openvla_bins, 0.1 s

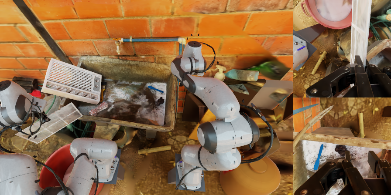R 245 -105 1116, -2 52 85, -4 85 -52, 38. L -578 128 915, -1 51 86, -61 -69 40, 5. Camera 1240, 2 -51 -86

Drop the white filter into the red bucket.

128 128 128 128 128 128 108 124 133 127 128 126 125 0
